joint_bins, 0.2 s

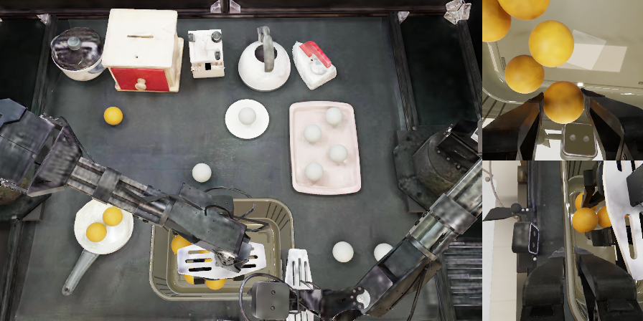R joints 46 13 16 -55 44 80, -261 -43 125, 6 71 -70, 100 -1 8, 7. L joints -21 38 -18 -9 77 -114, -216 23 48, -12 14 -98, 6 -99 -15, 33. Camera -294 -12 867, 35 -2 -93, -3 -100 1

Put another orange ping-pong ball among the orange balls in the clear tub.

128 128 128 128 128 128 0 128 128 128 128 128 128 43
